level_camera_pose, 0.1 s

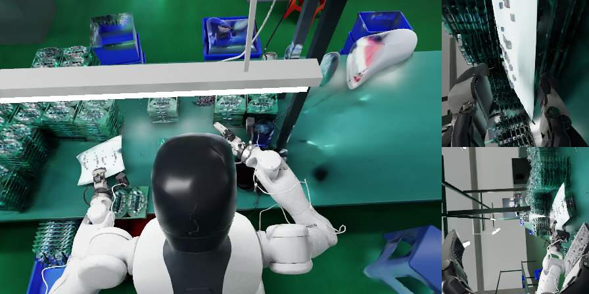R -18 855 558, -76 9 64, 7 100 -6, 120. L -560 1137 510, -29 30 91, 9 95 -28, 50. Camera 1216, 0 87 50, 100 0 0
R496714389424509564507600494120 L360784378471530591509595472050

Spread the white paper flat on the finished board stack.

L361784376471530591509596472050
